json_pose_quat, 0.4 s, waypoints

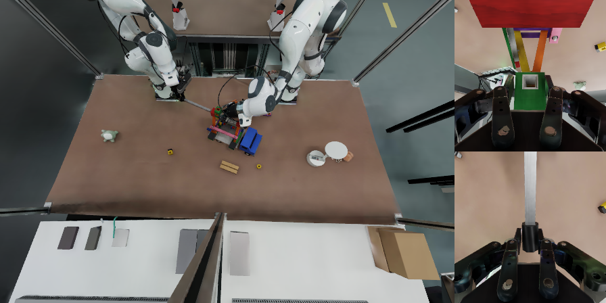R 265 -281 282, 5 4 -100, 91 -42 3, 24. L 384 -19 285, -29 -64 -72, 91 -41 0, 40. Camera 877 25 1053, -31 0 -95, -2 100 0
{"right": {"position": [0.265, -0.281, 0.282], "rotation": [0.002, -0.842, -0.538, -0.030], "gripper": 0.024}, "left": {"position": [0.384, -0.019, 0.285], "rotation": [0.205, 0.779, 0.502, -0.315], "gripper": 0.040}}

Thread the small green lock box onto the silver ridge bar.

{"right": {"position": [0.271, -0.271, 0.282], "rotation": [0.001, -0.842, -0.538, -0.030], "gripper": 0.000}, "left": {"position": [0.383, -0.018, 0.284], "rotation": [0.204, 0.779, 0.502, -0.315], "gripper": 0.000}}
